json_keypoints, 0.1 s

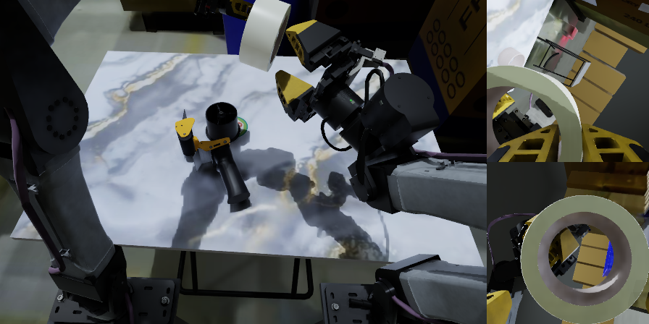R 312 -51 283, 71 66 23, 25 6 -97, 94. L 388 -4 331, 8 -91 -41, 49 -32 81, 15. Camera -76 4 565, 56 2 -83, 3 -100 -1
{"right": {"points": [226.5, -130.6, 255.4, 297.7, -54.6, 338.0, 326.3, -47.4, 227.7]}, "left": {"points": [377.8, 105.4, 379.6, 396.6, -9.3, 345.1, 379.3, 1.9, 316.4]}}

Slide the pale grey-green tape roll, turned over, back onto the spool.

{"right": {"points": [202.7, -152.6, 257.6, 277.6, -70.1, 330.1, 303.9, -75.6, 218.9]}, "left": {"points": [389.5, 98.6, 367.8, 416.2, -3.0, 308.9, 410.3, 6.8, 292.6]}}
